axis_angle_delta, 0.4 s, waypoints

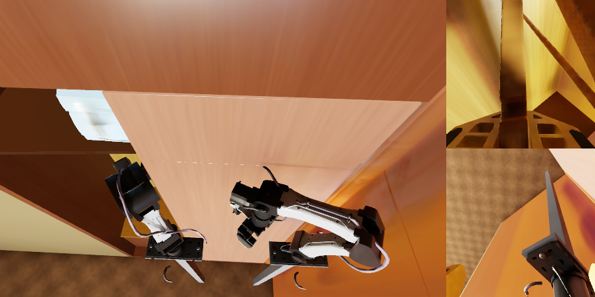R 47 -61 147, -15 4 -99, 76 -64 -14, 94. L 331 317 74, 76 -50 -41, -58 -81 -9, 12. Camera -171 42 985, 54 2 -84, 5 -100 0

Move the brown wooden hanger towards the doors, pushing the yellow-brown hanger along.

right position: 0.0 0.0 0.0; rotation: -0.18 -0.64 -0.75 0.1
left position: -0.3 -0.9 0.6; rotation: -0.45 -0.68 -0.58 2.1; gripper: 0.7
